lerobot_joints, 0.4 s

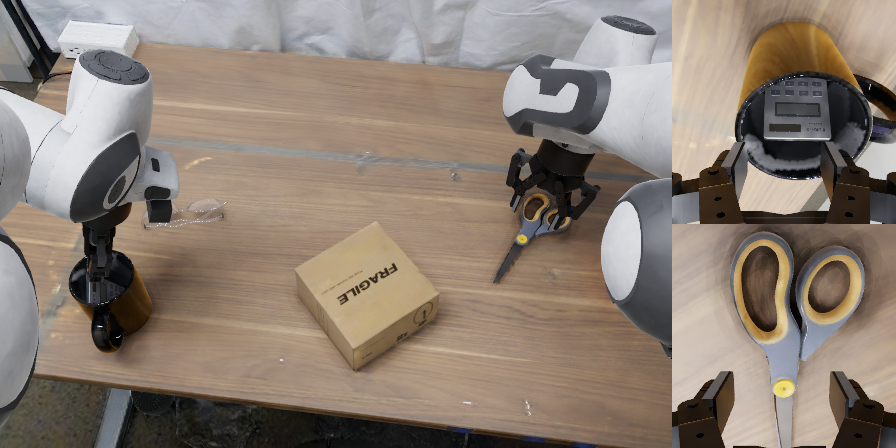R joints 2 40 -3 -93 9 121 -21, 642 -232 57, -19 11 -98, -49 -87 0, 56. L joints 13 3 0 -139 28 133 14, 435 406 139, -16 32 -93, -92 -39 3, 44. Camera 23 24 878, 56 6 -82, 11 -99 0
{"right_j1.pos": 2.1, "right_j2.pos": 40.2, "right_j3.pos": -2.8, "right_j4.pos": -92.8, "right_j5.pos": 9.2, "right_j6.pos": 121.4, "right_j7.pos": -21.3, "right_grip.pos": 66, "left_j1.pos": 12.8, "left_j2.pos": 2.8, "left_j3.pos": -0.3, "left_j4.pos": -139.2, "left_j5.pos": 28.1, "left_j6.pos": 133.0, "left_j7.pos": 14.1, "left_grip.pos": 52}

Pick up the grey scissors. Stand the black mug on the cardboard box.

{"right_j1.pos": 2.4, "right_j2.pos": 40.9, "right_j3.pos": -2.2, "right_j4.pos": -97.3, "right_j5.pos": 9.4, "right_j6.pos": 127.5, "right_j7.pos": -21.8, "right_grip.pos": 66, "left_j1.pos": 17.7, "left_j2.pos": 6.2, "left_j3.pos": 2.2, "left_j4.pos": -138.8, "left_j5.pos": -0.3, "left_j6.pos": 145.0, "left_j7.pos": 43.2, "left_grip.pos": 51}
